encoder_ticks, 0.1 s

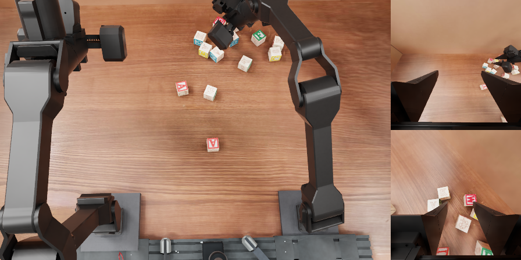R joints 14 138 115 -39 -22 -35, 541 -46 72, 34 47 -81, 82 -57 0, 50. L joints 1 69 74 -45 1 1, 350 251 314, 76 -1 -65, -2 -100 0, 86. Camera -49 32 894, 31 0 -95, -2 -100 -1
2209,3616,3361,1606,1794,1647,50,2059,2837,2890,1536,2063,2061,86

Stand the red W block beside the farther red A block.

2188,3666,3424,1603,1797,1662,50,2059,2837,2890,1536,2063,2061,86
